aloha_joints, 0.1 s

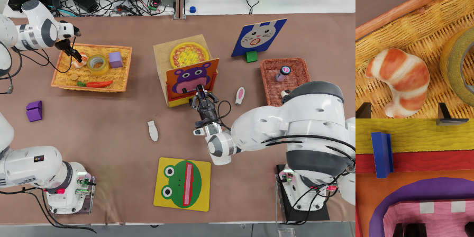R joints 81 34 -8 -137 -119 88 -5, 377 -79 165, 95 25 15, -26 97 -1, 19. L joints 10 30 -6 -111 1 143 38, 626 585 76, 4 -4 -100, -54 -84 1, 74. Camera -98 23 1034, 35 0 -94, -1 -100 -1
[0.172, 0.518, -0.096, -1.930, 0.017, 2.500, 0.663, 0.87, 1.419, 0.590, -0.135, -2.395, -2.072, 1.534, -0.083, 0.22]

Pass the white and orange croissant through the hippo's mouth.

[0.167, 0.581, -0.091, -1.903, 0.028, 2.533, 0.671, 0.88, 1.418, 0.590, -0.135, -2.395, -2.072, 1.534, -0.083, 0.00]
